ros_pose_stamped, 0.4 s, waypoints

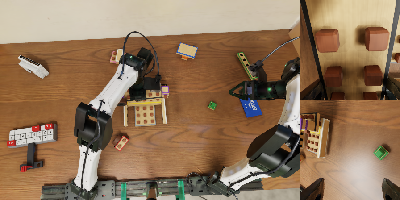R 328 -338 213, 27 58 -77, 17 -81 -56, 61. L 393 43 94, 1 0 -100, -100 -6 -1, 63. Camera 48 -5 911, 35 0 -94, -4 -100 -1
right_pose: {position: {x: 0.3278, y: -0.3379, z: 0.2128}, orientation: {x: -0.939, y: -0.040, z: -0.159, w: 0.302}}
right_gripper: {position: 0.0605}
left_pose: {position: {x: 0.3931, y: 0.0432, z: 0.0937}, orientation: {x: -0.728, y: 0.685, z: -0.001, w: 0.003}}
left_gripper: {position: 0.0631}

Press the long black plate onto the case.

right_pose: {position: {x: 0.3279, y: -0.3379, z: 0.2125}, orientation: {x: -0.939, y: -0.040, z: -0.158, w: 0.303}}
right_gripper: {position: 0.0615}
left_pose: {position: {x: 0.3905, y: 0.0398, z: 0.0858}, orientation: {x: -0.713, y: 0.701, z: -0.009, w: -0.001}}
left_gripper: {position: 0.0223}
